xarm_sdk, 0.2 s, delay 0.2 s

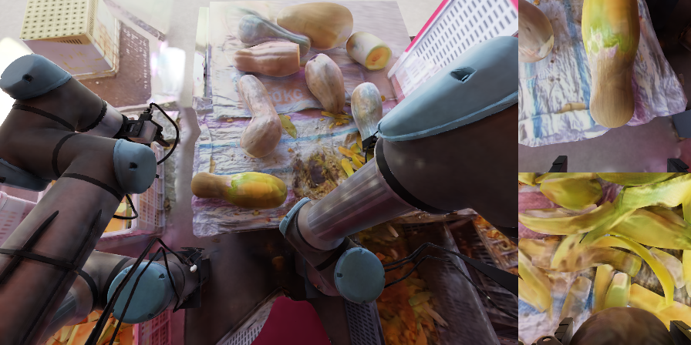R 392 -481 58, 10 0 -100, 6 100 1, 87. L 315 233 231, -6 -25 -97, -97 23 0, 88. Camera 70 -1 800, 33 -5 -94, -6 -100 3
right.set_servo_cartesian([392.2, -480.6, 57.6, 179.6, 5.5, 176.2])
right.set_gripper_position(845)
left.set_servo_cartesian([314.9, 232.7, 230.6, -179.8, -14.9, -103.2])
left.set_gripper_position(850)

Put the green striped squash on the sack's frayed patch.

right.set_servo_cartesian([364.7, -429.5, 57.8, 179.5, 5.5, 165.0])
right.set_gripper_position(458)
left.set_servo_cartesian([315.0, 232.7, 230.7, -179.8, -14.9, -103.3])
